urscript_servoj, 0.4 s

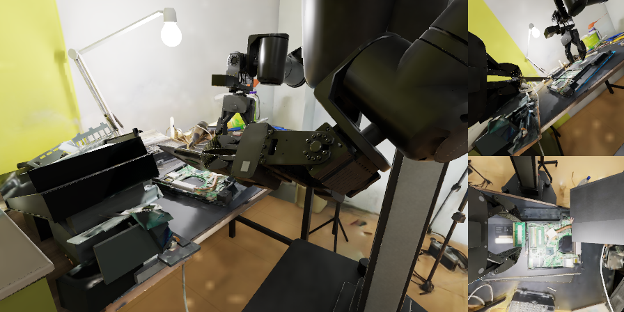R joints -39 -8 84 -110 52 86 89, 272 83 75, -1 20 -98, 99 10 1, 68. L joints 93 25 24 -123 -92 14 44, 130 376 187, 94 -23 -26, -6 61 -79, 2. Camera -164 714 361, 53 -76 -37, -82 -57 0
servoj([-0.6771, -0.1442, 1.4601, -1.9136, 0.9141, 1.4940, 1.5570]) # right
rq_move(67) # right
servoj([1.6182, 0.4335, 0.4116, -2.1443, -1.6076, 0.2480, 0.7673]) # left
rq_move(249) # left

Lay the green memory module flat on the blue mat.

servoj([-0.5710, -0.4952, 1.3879, -2.2222, 0.9171, 1.4170, 1.5342]) # right
rq_move(100) # right
rq_move(255) # left
